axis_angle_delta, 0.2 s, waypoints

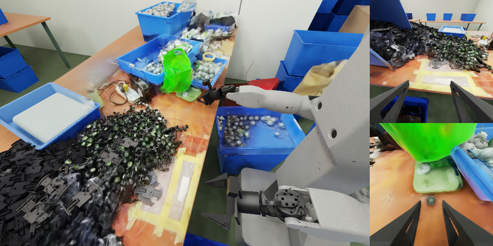R 557 -368 31, 73 -37 -58, -45 -89 0, 45. L 450 261 160, 94 2 -35, 1 -100 -3, 89. Camera 480 431 676, 15 -65 -74, -97 -22 0

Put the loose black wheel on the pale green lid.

right position: 0.5 -0.2 -0.4; rotation: 0.46 -0.32 0.83 0.4; gripper: 4.6
left position: -0.1 0.2 -0.1
